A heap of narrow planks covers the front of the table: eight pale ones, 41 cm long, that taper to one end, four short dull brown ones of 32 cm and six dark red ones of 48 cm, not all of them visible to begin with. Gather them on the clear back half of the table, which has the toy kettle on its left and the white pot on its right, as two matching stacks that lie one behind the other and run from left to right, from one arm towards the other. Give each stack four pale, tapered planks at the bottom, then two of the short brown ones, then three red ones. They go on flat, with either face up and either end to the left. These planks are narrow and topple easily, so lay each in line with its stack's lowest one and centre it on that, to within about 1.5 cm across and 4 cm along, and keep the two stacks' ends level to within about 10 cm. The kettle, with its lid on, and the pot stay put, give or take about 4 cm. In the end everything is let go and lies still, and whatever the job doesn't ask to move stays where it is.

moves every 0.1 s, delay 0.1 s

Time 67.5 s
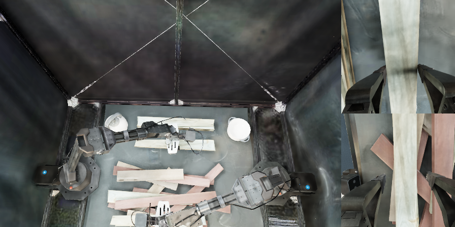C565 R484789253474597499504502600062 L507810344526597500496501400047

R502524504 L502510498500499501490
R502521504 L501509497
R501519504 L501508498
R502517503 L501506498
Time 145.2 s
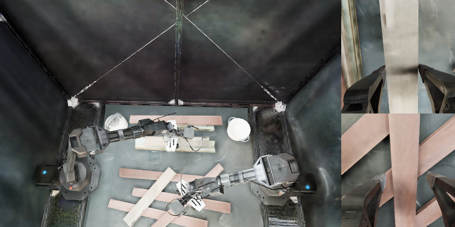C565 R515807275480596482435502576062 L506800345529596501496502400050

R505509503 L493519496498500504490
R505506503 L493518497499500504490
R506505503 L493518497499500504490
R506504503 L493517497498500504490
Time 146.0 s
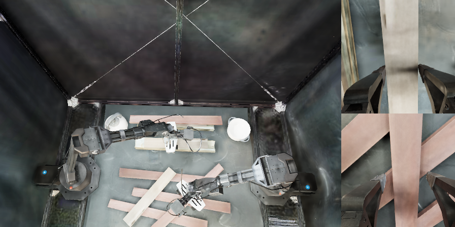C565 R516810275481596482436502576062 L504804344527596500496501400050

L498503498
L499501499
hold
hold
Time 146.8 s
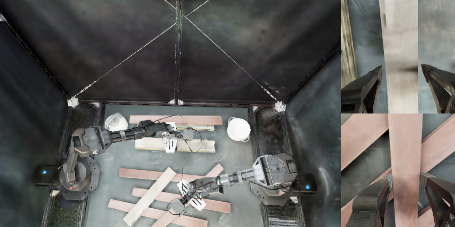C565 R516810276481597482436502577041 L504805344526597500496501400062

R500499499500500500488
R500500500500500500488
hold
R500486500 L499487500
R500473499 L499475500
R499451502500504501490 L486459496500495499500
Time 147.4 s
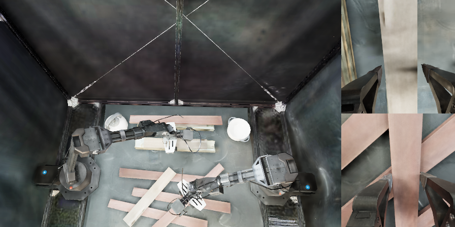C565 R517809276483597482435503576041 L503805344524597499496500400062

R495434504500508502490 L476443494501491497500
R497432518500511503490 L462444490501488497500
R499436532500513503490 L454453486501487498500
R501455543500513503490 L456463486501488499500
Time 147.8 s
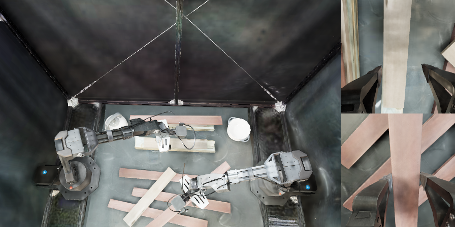C565 R518788281482597484444503583041 L491788341525597502511500401062

R501472544500512502490 L462470487501490499500
R502482543500511502490 L465476487501492499500
R501488529500507502490 L477483490501495499500
R501491530500507502490 L477484488501495499500
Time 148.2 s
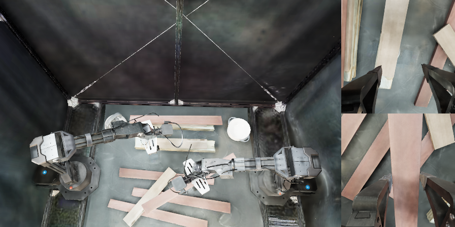C565 R520782294479597486455503589041 L479781338525597506521500402062

R501494533500507501490 L474483485501493500500
R502495540500509501490 L470481482501492500500
R501496533500507501490 L478486486501494500500
R498496532500507502490 L480488482501495500500
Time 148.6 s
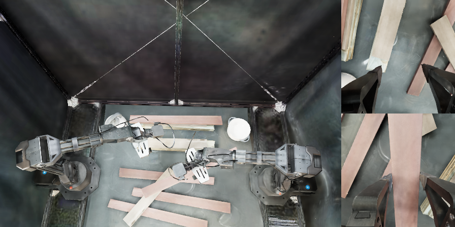C565 R521782305478597489463503593041 L470775333524597508530501405062

R495495534500507502490 L479488477500493500500
R494495541500509501490 L477487471500493500500
R494497533500507501490 L484490478501495500500
R492497532500507501490 L489495476501495500500
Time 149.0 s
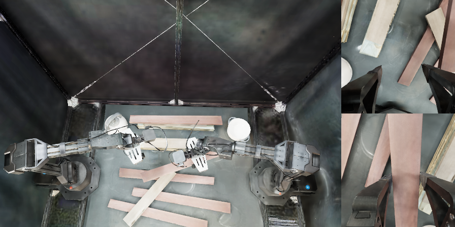C565 R521781317477597491472503596041 L463771325524597510539500408062

R488497534500507501490 L492497470501493500500
R487497541501508501490 L492498463501493501500
R490498533501507501490 L495498472501496501500
R489497533501507502490 L498503473501495501500
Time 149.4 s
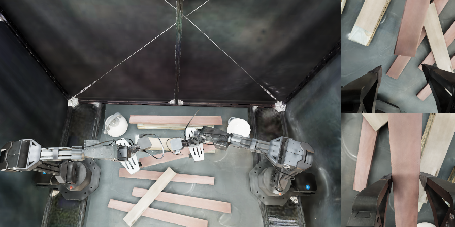C565 R519781329476597493481503598041 L460769315523596513548500412062

R486497535500508502490 L502507471501493500500
R484497541500509501490 L504511464501493501500
R488497534500508501490 L504510473501496501500
R487496533500508501490 L506516477502495502500
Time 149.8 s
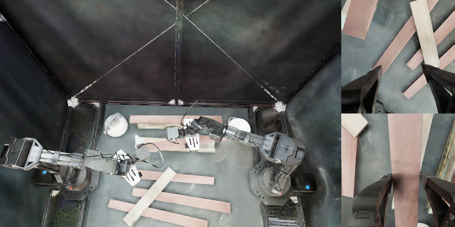C565 R515781340475597495489503599041 L460771304523596514556499417062

R485496535500508501490 L509522476502493502500
R483496540501509501490 L512526472502493501500
R488496533501508501490 L510520479501496501500
R488496534501506501490 L511522482501495501500
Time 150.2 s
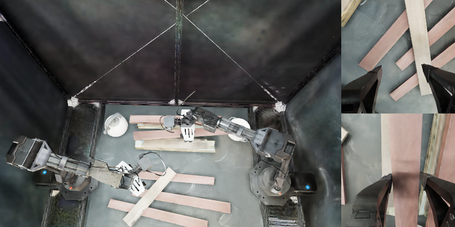C565 R511781352475597497498503600041 L463777295520596517563500422062

R485495536501505502490 L514527483501493501500
R485496540501505502490 L516530482502493501500
R489495533501504502490 L514522485501495500500
R491496525 L514517487501497499500
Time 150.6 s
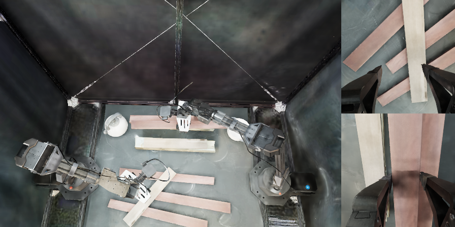C565 R507782363475597498504503600041 L466787289517597519570502429062

R491496518 L513516489501498499500
R492497515 L512516490
R494496513 L511513492501499499500
R495495512 L510510493
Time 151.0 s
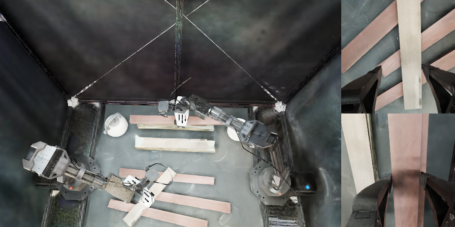C565 R505783369475597499505503600041 L469793286517597520573502431062

R495495510 L509507494501499500500
R495495509 L509506494
R495494509 L509505494
R495493509 L508506494501500499500
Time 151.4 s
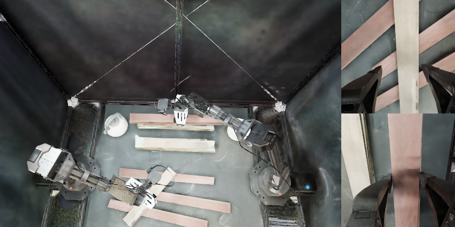C565 R505784371475597499505503600041 L471796285516597520574502433062

R496493509 L507506495
R496493507 L506503496
R497494505 L505501497
R497493504 L505499498
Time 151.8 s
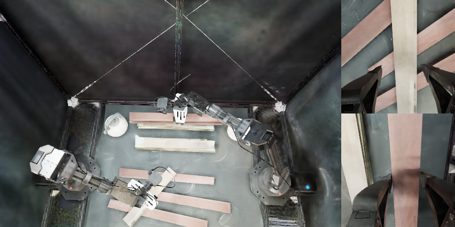C565 R504784373475597499505503600041 L472798284516597521574502433062

R497492503 L505499497
R497492503 L505499498
R498493503 L504499498
R499495502 L503499498
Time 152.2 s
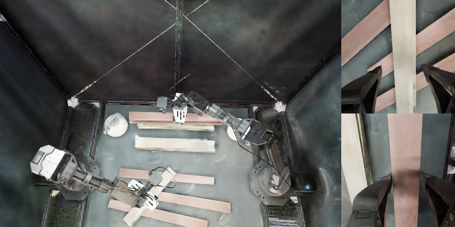C565 R504783373475597499505502600041 L472798283516596521574502433062

R500497502 L502499499
R500498500
hold
R500498500
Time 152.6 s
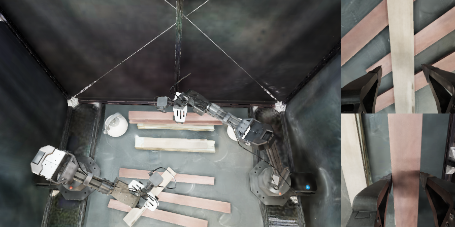C565 R504783373474597499505502600041 L473798283517596521574502432062

hold
R500503500 L500508498
R499507500 L501516495500499500500
R499511500 L499524496
R501515498 L498524497
R501516498 L496523500
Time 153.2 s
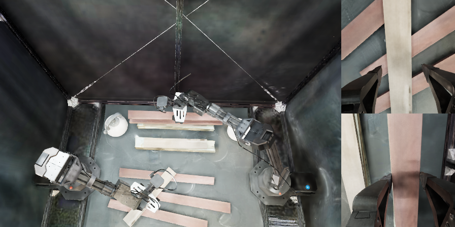C565 R503783374473596500505501600041 L474802281518596521575501433062

R501515498 L495520500
R502513498 L494514501
R502514497498500498490 L494512502
R502514497 L494512502
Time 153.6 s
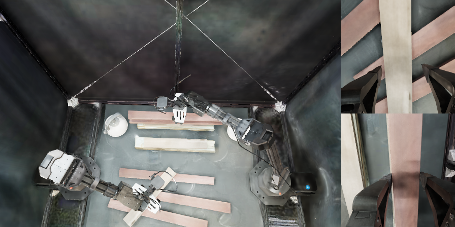C565 R503785374472596501505501600041 L475807281518596521574501433062

R502515497 L494512502
R502515498 L494512502
R502515498 L494513502
R502515497 L494512502
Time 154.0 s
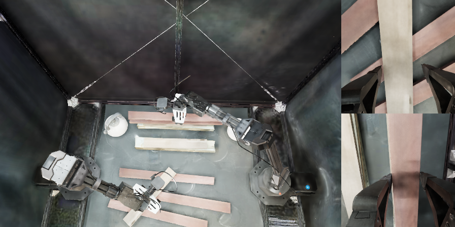C565 R503787374472596501506501600041 L475810281518596521574501433062

R503514498 L493509503
R503511497 L493505502
R503511497 L494504502
R503510498 L494504503
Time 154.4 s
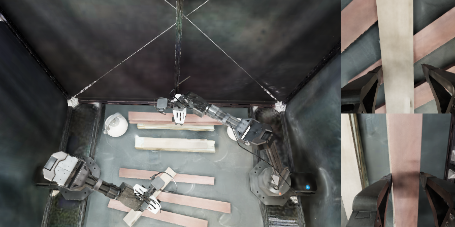C565 R503788374472596500506501600041 L475812281518596521574501433062

R502509498 L494504502
R502507498 L494503502
R501505499 L495502502
R501503499 L497502501
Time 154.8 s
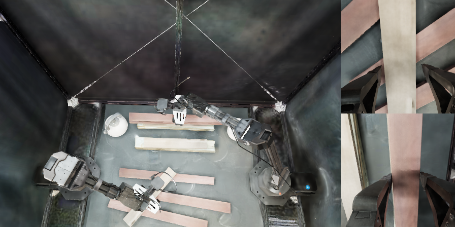C565 R503790374473596500506502600041 L474813281517596521574502433062

hold
hold
hold
hold
R499499500500500500523 L499500500499500500476
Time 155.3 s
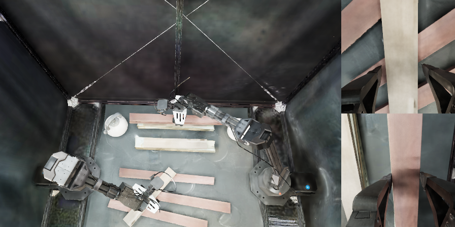C565 R503790373474597499506502600041 L473813281517596521574502433062

R499499500500500500523 L500500500499500500476
R499499500500500500516 L500499500500500499486
L500499501500500500490
L501499501500500499490
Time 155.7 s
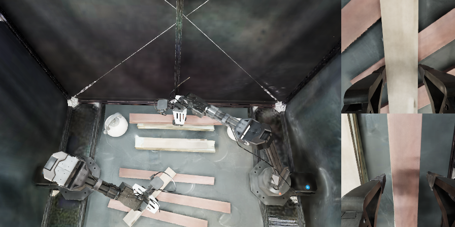C565 R503790373474597499506502600062 L473813281517596521574502433050

L501499500500500499489
hold
R500487499 L500488500
R502474496 L500478501
R509471486 L501469501500502500490
